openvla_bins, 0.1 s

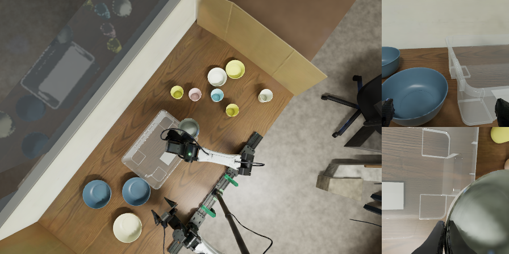R -49 57 1225, -18 -30 94, 57 -81 -15, 4. L -171 424 1235, -70 -70 17, 71 -70 4, 93. Camera 1443, 0 -7 -100

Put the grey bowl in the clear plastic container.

125 132 128 128 129 131 0 128 128 128 128 128 128 255
